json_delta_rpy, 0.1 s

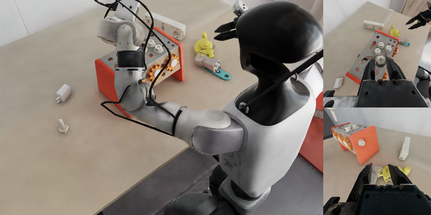R 375 -209 129, 56 72 -40, 76 -64 -8, 38. L 385 98 238, 45 -60 -66, -80 -60 0, 23. Camera -220 415 780, 52 -35 -78, -55 -83 0

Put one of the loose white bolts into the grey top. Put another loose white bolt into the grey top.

{"right": {"grip": 0.48}, "left": {"position": {"x": 1.1, "y": -2.9, "z": -0.6}, "rotation": {"roll": -1.6, "pitch": 1.0, "yaw": 0.2}, "grip": 0.08}}
